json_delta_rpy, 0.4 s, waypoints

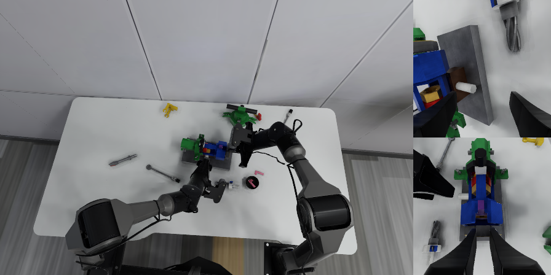R 361 -118 134, 8 57 -81, 99 -14 0, 16. L 280 -17 69, 57 -14 -81, -76 28 -58, 70. Camera 58 -45 958, 38 3 -92, 5 -100 -1

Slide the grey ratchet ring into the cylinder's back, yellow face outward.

{"right": {"position": {"x": -0.7, "y": 0.9, "z": -1.3}, "rotation": {"roll": -0.6, "pitch": -0.1, "yaw": -0.3}, "grip": 0.00}, "left": {"position": {"x": -0.1, "y": -0.1, "z": -0.1}, "grip": 0.71}}
